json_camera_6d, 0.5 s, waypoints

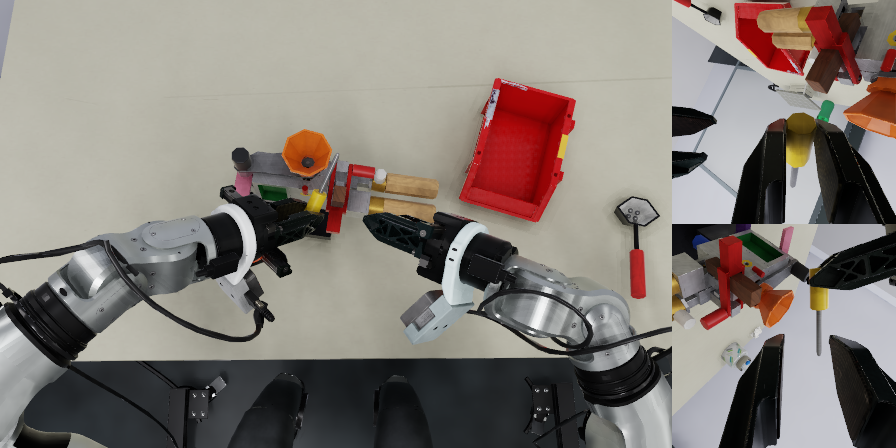R 45 -1 594, -76 -31 57, -59 -5 -81, 26. L -28 -11 627, 71 -23 66, -66 -53 53, 15. Camera 823, 0 -26 -97
{"right": {"position": [0.045, -0.001, 0.594], "rotation": [-0.277, 0.950, 0.145, -0.589, -0.049, -0.807], "gripper": 0.026}, "left": {"position": [-0.028, -0.011, 0.627], "rotation": [-0.225, 0.818, 0.529, -0.663, -0.526, 0.533], "gripper": 0.015}}

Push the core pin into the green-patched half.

{"right": {"position": [0.065, 0.003, 0.593], "rotation": [-0.448, 0.874, -0.186, -0.338, -0.359, -0.870], "gripper": 0.026}, "left": {"position": [-0.057, 0.016, 0.641], "rotation": [-0.078, 0.977, 0.199, -0.698, -0.196, 0.689], "gripper": 0.000}}
